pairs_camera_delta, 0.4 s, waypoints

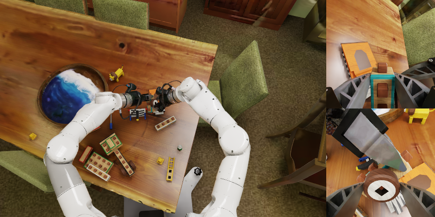R -46 -30 1260, -60 18 78, 37 -80 47, 51. L -77 -62 1274, 65 -15 75, 75 -3 -66, 31. Camera 1285, -1 -41 -91

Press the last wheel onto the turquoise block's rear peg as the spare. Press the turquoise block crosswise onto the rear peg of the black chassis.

R: position x=+0 y=+1 z=-1 rotation rx=+0.1 ry=+0.1 rz=+0.0 grip=+15 | L: position x=+0 y=+0 z=+0 rotation rx=+0.0 ry=-0.7 rz=-0.1 grip=-13
